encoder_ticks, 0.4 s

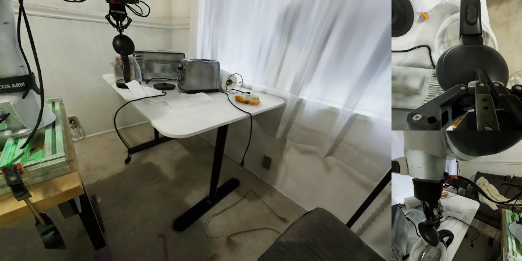R joints 28 0 13 -123 7 132 -33, 423 394 285, 3 17 -98, -95 31 3, 1. Camera 117 -644 273, 56 67 -49, 78 -62 5
2364,2049,2198,654,2124,3545,1667,1

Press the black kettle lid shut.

2395,2194,2208,746,2055,3606,1738,0
